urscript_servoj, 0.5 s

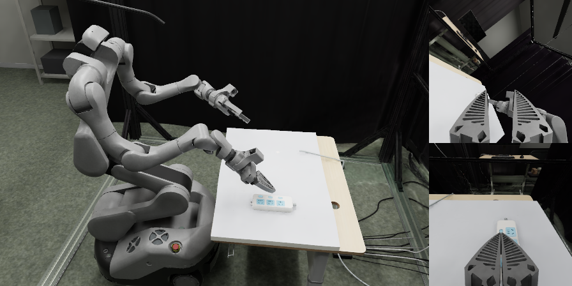R joints -51 -3 -7 -97 24 -68 -24, 568 -191 70, 73 -3 -68, -4 -100 0, 0. L joints 70 20 -14 -103 -65 56 -31, 439 96 257, 61 -79 1, -49 -37 79, 68. Base. Camera 401 -1326 1075, -5 82 -56, 100 7 0
servoj([-0.8844, -0.0569, -0.1148, -1.7004, 0.4176, -1.1782, -0.4187]) # right
rq_move(255) # right
servoj([1.2150, 0.3526, -0.2368, -1.7914, -1.1424, 0.9859, -0.5491]) # left
rq_move(111) # left
set_base([0.000, 0.000, 0.0000])

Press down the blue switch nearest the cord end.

servoj([-1.0371, -0.0633, -0.1148, -1.8814, 0.4259, -1.1956, -0.4494]) # right
rq_move(106) # left
set_base([0.000, 0.000, 0.0002])
